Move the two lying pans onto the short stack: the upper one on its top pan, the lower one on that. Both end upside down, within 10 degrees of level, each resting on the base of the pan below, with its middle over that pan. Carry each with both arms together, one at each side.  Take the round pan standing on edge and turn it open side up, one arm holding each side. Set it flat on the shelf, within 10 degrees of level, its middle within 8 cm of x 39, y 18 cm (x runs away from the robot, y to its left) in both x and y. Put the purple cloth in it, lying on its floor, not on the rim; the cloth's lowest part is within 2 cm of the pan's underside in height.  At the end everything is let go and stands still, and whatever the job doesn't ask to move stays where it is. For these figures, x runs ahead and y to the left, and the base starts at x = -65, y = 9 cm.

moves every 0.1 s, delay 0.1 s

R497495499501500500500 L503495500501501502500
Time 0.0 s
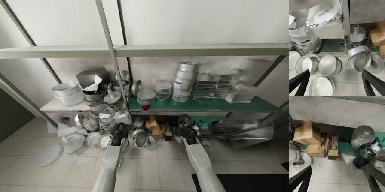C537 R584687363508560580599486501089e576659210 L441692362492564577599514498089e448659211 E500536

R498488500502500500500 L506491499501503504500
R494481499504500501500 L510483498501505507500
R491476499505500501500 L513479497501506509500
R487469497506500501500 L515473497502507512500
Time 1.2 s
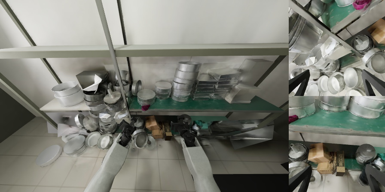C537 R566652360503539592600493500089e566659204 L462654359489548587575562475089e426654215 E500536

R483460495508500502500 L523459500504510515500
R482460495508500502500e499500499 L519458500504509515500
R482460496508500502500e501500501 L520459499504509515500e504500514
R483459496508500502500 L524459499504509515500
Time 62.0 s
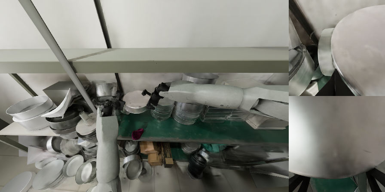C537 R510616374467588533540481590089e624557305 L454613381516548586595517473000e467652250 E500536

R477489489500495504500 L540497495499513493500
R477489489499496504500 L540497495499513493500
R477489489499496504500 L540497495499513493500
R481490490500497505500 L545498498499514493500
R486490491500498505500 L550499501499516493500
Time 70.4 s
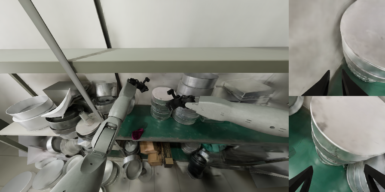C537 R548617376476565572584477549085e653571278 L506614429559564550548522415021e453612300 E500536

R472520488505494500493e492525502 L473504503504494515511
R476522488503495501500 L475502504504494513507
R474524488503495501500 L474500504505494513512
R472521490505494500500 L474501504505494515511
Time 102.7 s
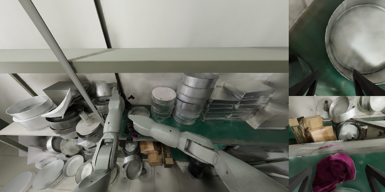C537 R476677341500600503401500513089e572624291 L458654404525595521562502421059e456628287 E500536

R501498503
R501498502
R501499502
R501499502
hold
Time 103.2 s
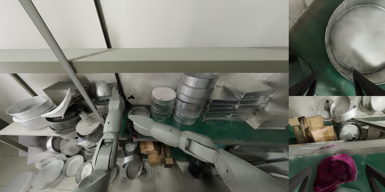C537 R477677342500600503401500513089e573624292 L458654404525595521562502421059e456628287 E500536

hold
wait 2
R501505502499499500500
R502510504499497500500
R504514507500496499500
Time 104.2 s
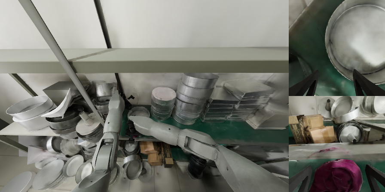C537 R478683345500600502400500508089e573621294 L458654404525595521562502421059e456628287 E500536

R502506507
R501507504
R500504502e501494505
R499503501e501493506
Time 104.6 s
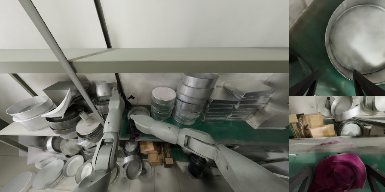C537 R479684347501600502400500509089e573620295 L458654404525595521562502421059e456628287 E500536

R500502503
R501502501
R500503498
R500504497
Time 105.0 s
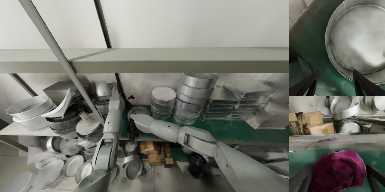C537 R478684348500600503400500508089e573618297 L458654404525595521562502421059e456628287 E500536

R501504498
R501504498e501495504
R501504498e502494504
R501504497
R503504498
R503505497
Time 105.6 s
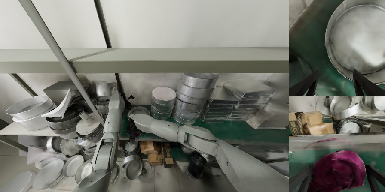C537 R478684348499600503400499508089e574616298 L458654404525595521562502421059e456628287 E500536

R503505497
R503505497
R503506497
R503506497499500499500e501497502
R503506497e501496503
R504506497499500499493
R504507497499500499493
R503506497499500499489
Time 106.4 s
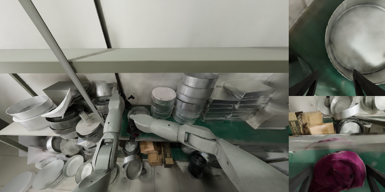C537 R479684348500600503400500508085e574615299 L458654404525595521562502421059e456628287 E500536

R502506498499500499492
R502506498499500499488
R501506497499500500488
R501506497499500500489
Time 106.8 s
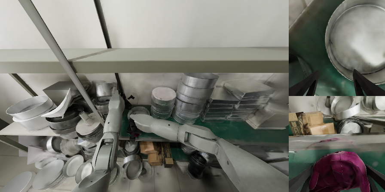C537 R479684348500600503400500508082e574615299 L458654404525595521562502421059e456628287 E500536

R501506497
R501506497
R501506497
R501506497
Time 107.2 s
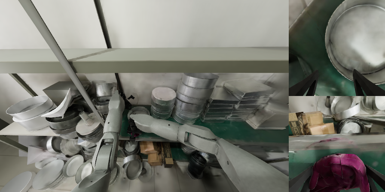C537 R479684348500600503400500508081e574615299 L458654404525595521562502421059e456628287 E500536

R501507497
R502507497
R502506497
R502506497
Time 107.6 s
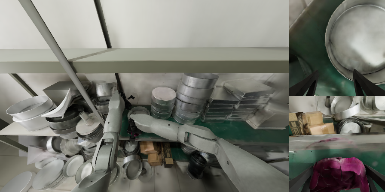C537 R479684348500600503400500508080e574615299 L458654404525595521562502421059e456628287 E500536

R502506497
R501507497499500500495
R498506497
R498506497
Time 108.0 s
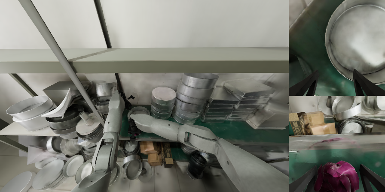C537 R480684348502600503400501508070e574615299 L458654404525595521562502421059e456628287 E500536

R498506497
R498506497
R498506497
R500506498
R501505498
R501504498
R500504498
R500503498500500500505
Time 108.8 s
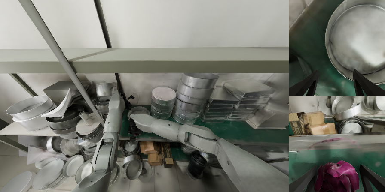C537 R480684348501600503400501508070e574615299 L458654404525595521562502421059e456628287 E500536

R500502499500500500505
R501502499500500500505
R502501499
R502501499e502494504
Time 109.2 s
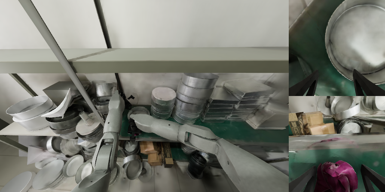C537 R479684348500600503400500508075e575615299 L458654404525595521562502421059e456628287 E500536

R502500499e502493505
R502498500500500499506
R502498500500500500505
R502498501500500500505
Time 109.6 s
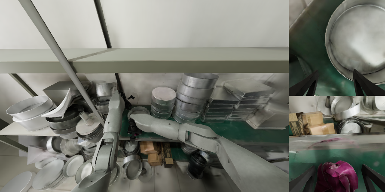C537 R480684348500600503400500508079e575613300 L458654404525595521562502421059e456628287 E500536

R502497502
R501496502500500499505
R500496502
R499496502
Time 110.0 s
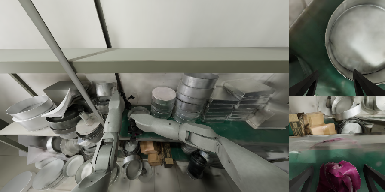C537 R480684348501600502400501509083e575613300 L458654404525595521562502421059e456628287 E500536

R499496503
R499495509500500500506
R499496513501499500506
R500497512
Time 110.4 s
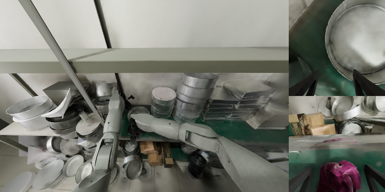C537 R481684349501600501400501508088e575613301 L458654404525595521562502421059e456628287 E500536

R499497509e497492505
R497498507e496493505
R498499507
R499501506
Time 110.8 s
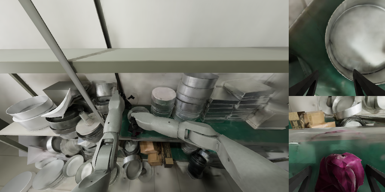C537 R482684352501600502400501509088e575611302 L458654404525595521562502421059e456628287 E500536

R499502504
R499504504
R499503504500500500500
R499503503
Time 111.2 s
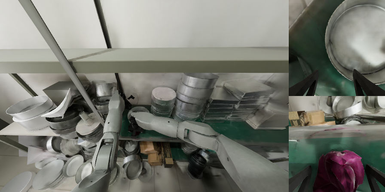C537 R481684352502600502400501508089e574611302 L458654404525595521562502421059e456628287 E500536

R500503503
R499504502
R500504502501501500489
R500504502501501500489
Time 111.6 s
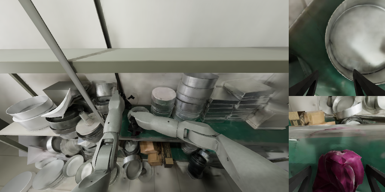C537 R481684353501600501400501508085e574611302 L458654404525595521562502421059e456628287 E500536

R500503501501500500484
R500503500501500500491
R499503500501500500484
R499503499500500500489
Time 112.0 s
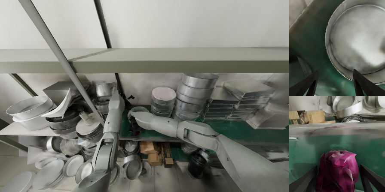C537 R481684353502600502400501509065e574611302 L458654404525595521562502421059e456628287 E500536

R499503499500500500494
R499503498
R499503498
R499503499
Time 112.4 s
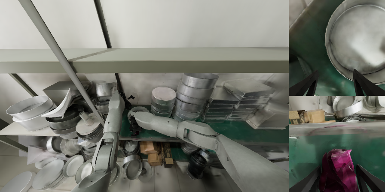C537 R482684353502600502400502509058e574611302 L458654404525595521562502421059e456628287 E500536

R499502499500500500487
R499502499500500500487
R499502499500500500477
R498502498499500501485
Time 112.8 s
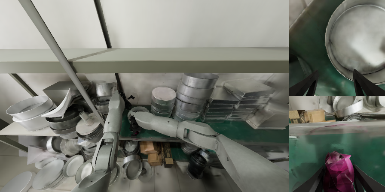C537 R482684354502600503400502509040e574611302 L458654404525595521562502421059e456628287 E500536

R499502498500500501480
R499502499500500501486
R497502498500499501480
R497502498500499501481
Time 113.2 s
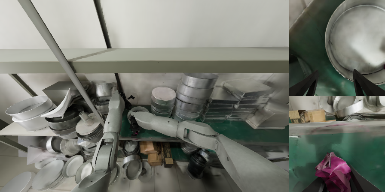C537 R482684354502600503400502509031e574611302 L458654404525595521562502421059e456628287 E500536

R498501499500500501475
R497501499500500501476
R497501499500500501470
R497500499500499501470
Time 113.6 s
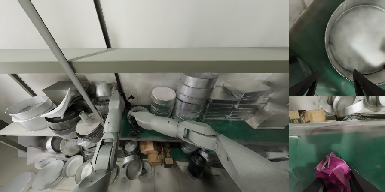C537 R480683353502600503401502510030e572610300 L458653404525595521561502420059e454627287 E500536

R497500499500499501470
R497500499
R497500499
R497500499
R497500499
R497500499
R497500499
R497500499
R497500499
R498500499
R499496497
R499491494
R499488490
R499486486
R499482489
R499480491
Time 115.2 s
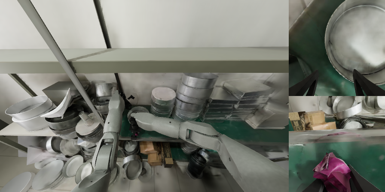C537 R480681348501600502400501509030e574610300 L457653404525595521561502420059e454627287 E500536

R500479497
R500479500
R500483503e504488507
R500487505e503489507
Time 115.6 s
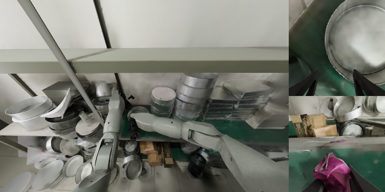C537 R480677344501600501400501510030e576609300 L457653404525595521561502420059e454627287 E500536

R500488507
R499491504
R499492503
R499492503
